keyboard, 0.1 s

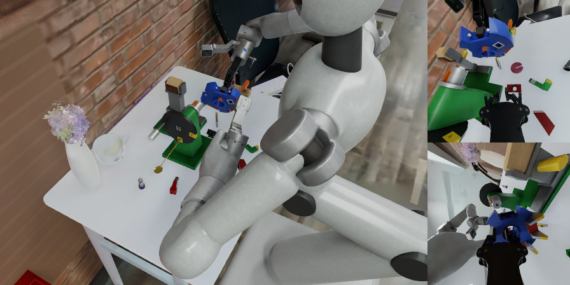R 31 826 1008, -39 28 -88, -11 93 34, 26. L 16 910 871, -13 62 77, 91 38 -15, 16. Camera 983, 0 73 68, 100 0 0

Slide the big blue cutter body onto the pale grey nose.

R> a8 r3 s2 k3 e3 l1 x26
